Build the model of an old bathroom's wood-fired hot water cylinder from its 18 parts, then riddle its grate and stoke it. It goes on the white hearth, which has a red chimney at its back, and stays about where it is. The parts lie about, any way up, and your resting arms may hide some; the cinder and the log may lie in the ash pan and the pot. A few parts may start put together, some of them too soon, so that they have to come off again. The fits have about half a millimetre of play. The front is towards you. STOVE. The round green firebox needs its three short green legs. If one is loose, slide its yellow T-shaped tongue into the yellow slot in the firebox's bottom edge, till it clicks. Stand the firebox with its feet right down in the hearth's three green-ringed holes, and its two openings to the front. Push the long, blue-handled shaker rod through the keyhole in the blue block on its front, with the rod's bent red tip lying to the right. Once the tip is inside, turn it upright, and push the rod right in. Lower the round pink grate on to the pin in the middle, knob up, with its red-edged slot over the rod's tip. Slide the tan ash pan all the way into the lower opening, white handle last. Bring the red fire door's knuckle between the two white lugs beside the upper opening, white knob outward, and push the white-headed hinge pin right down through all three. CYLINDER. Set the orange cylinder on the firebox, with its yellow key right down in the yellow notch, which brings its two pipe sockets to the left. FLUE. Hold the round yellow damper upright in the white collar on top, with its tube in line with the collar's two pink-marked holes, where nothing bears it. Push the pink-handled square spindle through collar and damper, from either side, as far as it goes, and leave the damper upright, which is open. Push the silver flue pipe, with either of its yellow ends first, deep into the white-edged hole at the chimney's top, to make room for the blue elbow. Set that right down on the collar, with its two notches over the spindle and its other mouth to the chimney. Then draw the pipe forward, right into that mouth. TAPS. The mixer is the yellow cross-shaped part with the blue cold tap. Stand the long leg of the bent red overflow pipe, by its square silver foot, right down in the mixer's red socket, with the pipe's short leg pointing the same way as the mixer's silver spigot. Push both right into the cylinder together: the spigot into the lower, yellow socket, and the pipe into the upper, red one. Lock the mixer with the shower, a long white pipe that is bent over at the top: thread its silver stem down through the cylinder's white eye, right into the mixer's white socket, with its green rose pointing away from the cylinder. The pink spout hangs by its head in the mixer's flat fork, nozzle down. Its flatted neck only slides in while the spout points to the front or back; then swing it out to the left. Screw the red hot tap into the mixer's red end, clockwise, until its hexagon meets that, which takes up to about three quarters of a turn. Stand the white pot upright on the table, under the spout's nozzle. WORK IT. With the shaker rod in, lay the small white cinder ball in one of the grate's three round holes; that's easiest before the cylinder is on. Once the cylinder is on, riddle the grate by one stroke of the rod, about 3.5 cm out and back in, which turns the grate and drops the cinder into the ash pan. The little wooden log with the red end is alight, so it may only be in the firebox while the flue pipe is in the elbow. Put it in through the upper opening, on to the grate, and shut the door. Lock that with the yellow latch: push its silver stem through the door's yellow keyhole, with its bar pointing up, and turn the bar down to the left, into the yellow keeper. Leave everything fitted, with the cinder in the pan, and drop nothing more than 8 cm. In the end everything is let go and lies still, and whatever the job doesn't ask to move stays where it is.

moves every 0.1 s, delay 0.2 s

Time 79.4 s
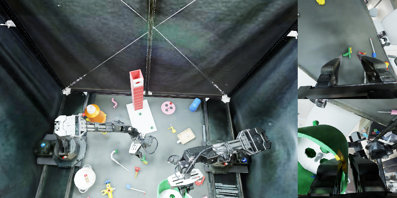C564 R549728244501579439405481475004 L505788297541575448464461415050

L500498492494487514500
L500498492494487514500
L501498493495486514500
L500499493495486514500
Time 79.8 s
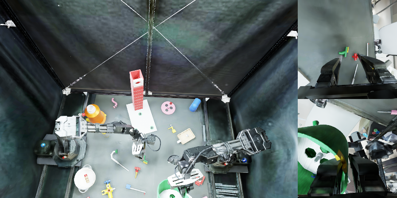C564 R549728244501579439405481475004 L505787295537578449489449415050

L501499493496486514500
L500499493496486514500
L500499494497485513500
L500499495497485513500
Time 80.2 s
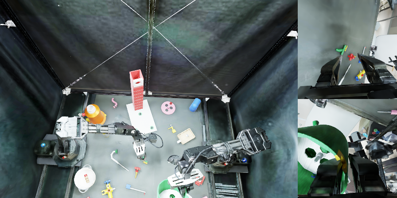C564 R549728244501579439405481475004 L505787293532580450517443419050

L501499495497485513500
L501500495498485513500
L501500495498485513500
L501500495499485512500
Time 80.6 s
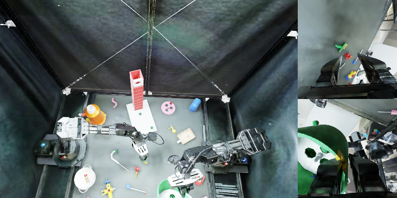C564 R549728244501579439405481475004 L504787292528583452543445429050

L501500495499484512500
L501501496499484512500
L501501497500484512500
L502501498500483512500
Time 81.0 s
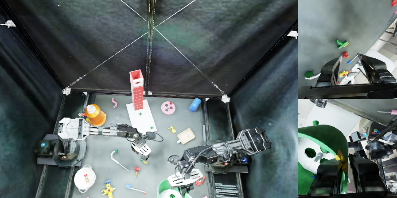C564 R549728244501579439405481475004 L504787291524586455567452443050

L501501497500483511500
L501501497501483511500
L501502498501483511500
L501502498501483511500
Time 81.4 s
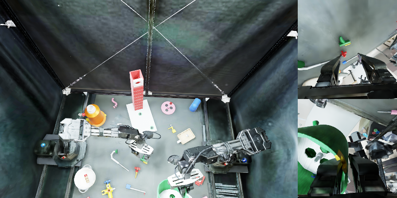C564 R549728244501579439405481475004 L504788291520589459585463462050

L501502498501483511500
L501503498502483510500
L501503499502482510500
L501503499503482510500
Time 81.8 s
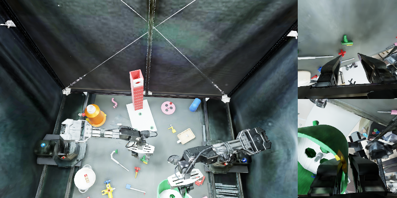C564 R549728244501579439405481475004 L504789291516592463596477484050

L502503499503482510500
L502503500503482509500
L502504500503481509500
L501504500504481508500
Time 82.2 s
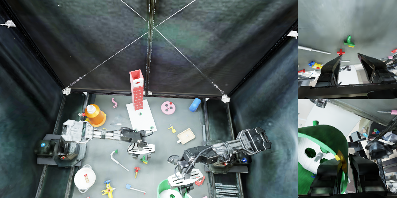C564 R549728244501579439405481475004 L504790292512594469599490508050

L501504501504481508500
L501504501504482508500
L501504502504481508500
L501505501505481507500
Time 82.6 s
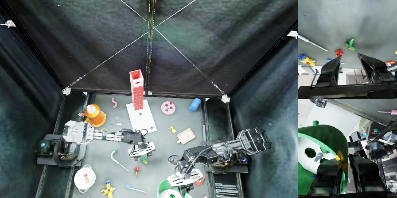C564 R549728244501579439405481475004 L504792293509596474594500533050

L501505501505481507500
L501504501505481506500
L501504502505481506500
L501504503506480506500
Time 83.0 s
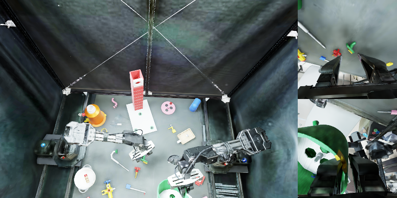C564 R549728244501579439405481475004 L503793294506598480582506557050

L501504503506480506500
L500505502506481506500
L501504503507481505500
L501504503507480504500
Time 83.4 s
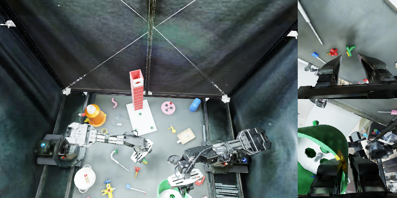C564 R549728244501579439405481475004 L503795295503599487563508577050

L501504503507480504500
L500502502504488502500
L500500501502496501500
hold
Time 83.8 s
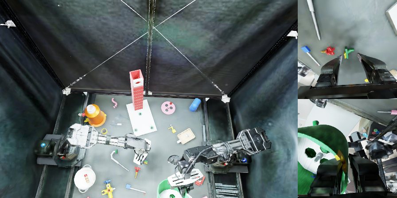C564 R549728244501579439405481475004 L503797297500600494541506591050

hold
hold
hold
hold
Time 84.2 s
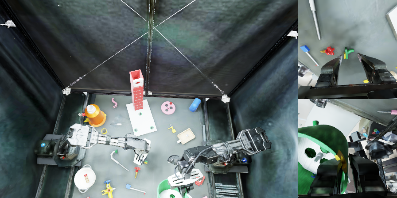C564 R549728244501579439405481475004 L503797297499600494540506592050

hold
hold
hold
hold
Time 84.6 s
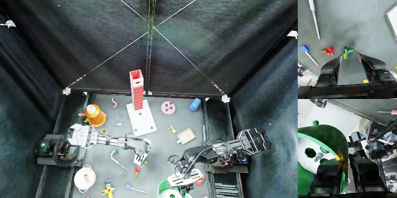C564 R549728244501579439405481475004 L503796297499600495540505592050

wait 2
L499508500
L498516500501501501500
L497515500
L495515499
L495514500
L494515501
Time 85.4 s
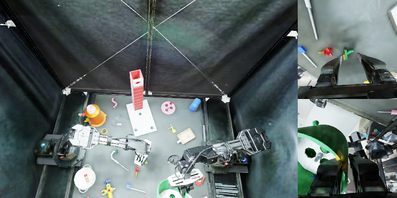C564 R549728244501579439405481475004 L504799297500600496540504591050

L494514500
L495511500
L495511500
L494511500
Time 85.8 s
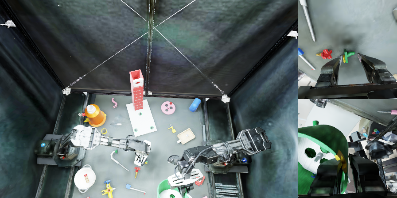C564 R549728244501579439405481475004 L504803297500600496540504591050

L495510500
L496505501
L498500501500500500500
L498499500
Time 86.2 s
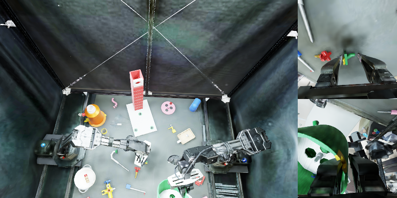C564 R549728244501579439405481475004 L504805297500600496540504591050

L498499501
L498500501
L498500501
L497500502
L498499501
L498499501
L497500501
L497501501
L497500501
L497499501
L497500501
L497499501
L497499501
L497500501
L497499501
L498499501
L498499501
L497500501
L495500501
L495499501
L497498501
L499498501
L500498501
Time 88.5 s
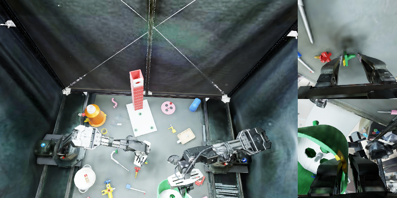C564 R549728244501579439405481475004 L503806297500600496540504592050

hold
L500498501
L500498501
hold
hold
L500498501
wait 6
L501498501
hold
hold
hold
hold
hold
L500500500500500501460
L500500500500500501460
L501500500500500500464
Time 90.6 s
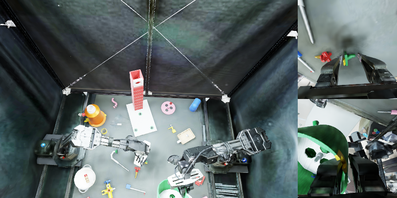C564 R549728244501579439405481475004 L503805297499600496540504591044

L502501500500500500467
L502501500500500500467
L502500500500500500467
hold
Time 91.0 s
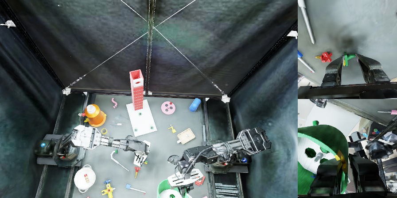C564 R549728244501579439405481475004 L503805297499600496540504591035

hold
L502500499
L502500500
hold
hold
hold
L500502500
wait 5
R503496514499503500497 L501490500
R506492528499505501497 L500478500500500499490
R508490539499507501497 L502468501
R506494529500505500497 L503471500
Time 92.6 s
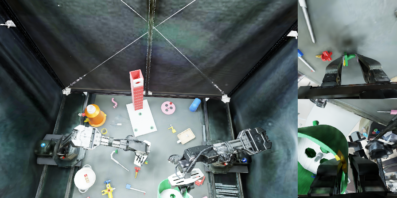C564 R550727246500579438405481476004 L503804297498600496540505591035

R506495529499505500497 L500475502500503497490
R507496532499506500497 L497476504500506495490
R507493539499508501497 L494475505500508495490
R507494541499509501497 L491477507501510494490
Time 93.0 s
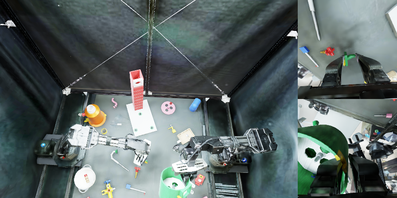C564 R552724256495578438404479482004 L503797297499600496541504591035

R507494541498509500497 L490480506501511494490
R507495541498509500497 L490480507502512493490
R507496541498509500497 L490481507502512493490
R507497541498510500497 L490482506502513493490
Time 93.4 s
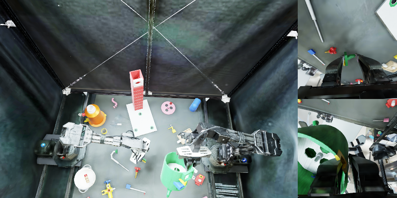C564 R555720271485577438403476494004 L501789298506600496554500584035

R507497541498510500497 L490484506502513493490
R506498541498511501497 L490484506503513493490
R505499541497512501497 L489486505503513493490
R504500541497512501497 L489487505503513494490
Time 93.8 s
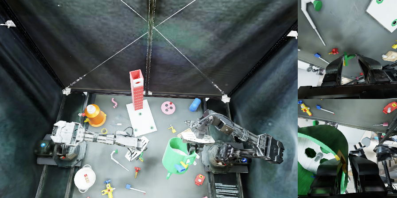C564 R557718286476576440404474506004 L499783299514599497567493573035

R502501527497507500497 L492492505502507496490
R501504527497508500497 L493492505502508496490
R499505532496510501497 L491493505503511495490
R499506539496514501497 L490491505504512495490
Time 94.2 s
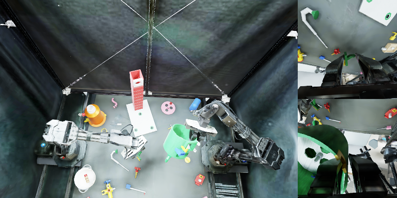C564 R559717298466575443406472518004 L496779300520598497576486563035

R497511541496516501497 L490491506505514494490
R495514540496517502497 L488491505505516494490
R494512530496513502497 L491493504504512495490
R492516527496515502497 L490495504505513496490
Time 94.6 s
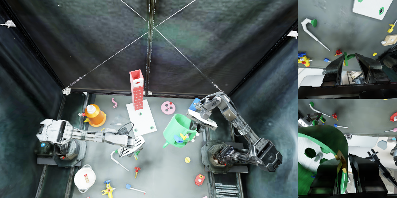C564 R559718310455572448411470534004 L494775301526596498585478549035

R489521527495518503497 L490494505507516495490
R484528526495521504497 L489494505508519494490
R480532522495521504497 L489495503508520494490
R477535514496520503497 L490496502508519495490
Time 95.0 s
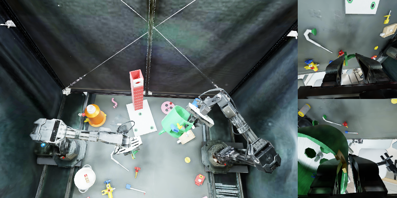C564 R556724319443569456421468552004 L492772301532595498590470530035

R476536509496519503497 L492497500507518495490
R479530504496514503497 L493499500506514497490
R479531500496512502497 L494500499506512497490
R478533499496513502497 L494500500506513497490
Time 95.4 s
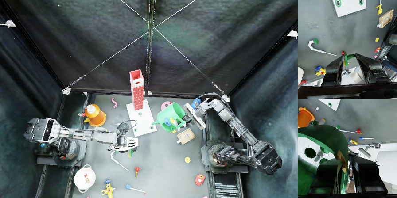C564 R548734325431565469437466570004 L489769302539592499592462507035

R476536497496513502497 L494501499507514497490
R476536495497513502497 L494501499507514498490
R476537494497513501497 L495501498507514498490
R476538493496512501497 L495501498507514498490
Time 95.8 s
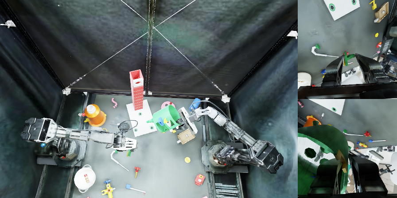C564 R541743325425562478449466579004 L488768303542591499591458492035

R484527495497508500497 L496503498504510499490
R484529494498508500497 L497502497505510498490
R481533493498509500497 L496503498506512498490
R477538491498509500497 L496502498507514498490
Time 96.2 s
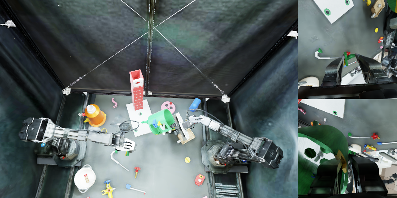C564 R532754323421560486460467586004 L487767302544590500587457477035

R486528492499506499497 L497502498505510499490
R495514497499503499497 L497503498506512499490
R500506501 L497503498509517498490
R501504502 L498502498511520498490
